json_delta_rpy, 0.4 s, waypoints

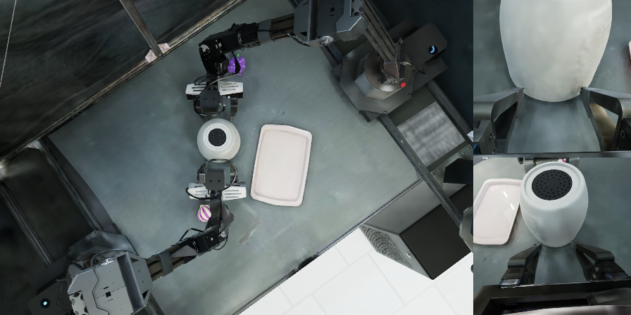R 163 -32 28, -61 35 -71, 56 83 -7, 61. L 59 40 25, 67 -49 -56, -57 -82 4, 61. Camera -18 26 1007, 6 -4 -100, -57 -82 0

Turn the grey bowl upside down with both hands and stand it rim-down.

{"right": {"position": {"x": -1.0, "y": 2.0, "z": 4.8}, "rotation": {"roll": 0.8, "pitch": -0.5, "yaw": 0.3}}, "left": {"position": {"x": 3.5, "y": -0.8, "z": 4.2}, "rotation": {"roll": -0.9, "pitch": 0.2, "yaw": 0.8}}}
